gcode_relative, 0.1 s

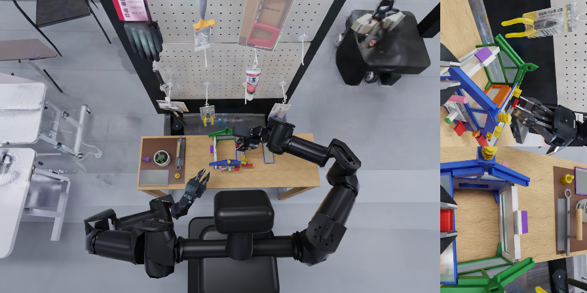R 443 -58 219, 0 49 -87, 100 -4 -2, 26. L 311 114 204, 81 -48 -33, -51 -86 0, 17. Camera 63 48 1354, 32 -1 -95, -3 -100 0

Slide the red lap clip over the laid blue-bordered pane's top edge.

T1 G91 G1 X1.2 Y3.2 Z-1.6 A0.2 B0.0 C0.9 S0.0
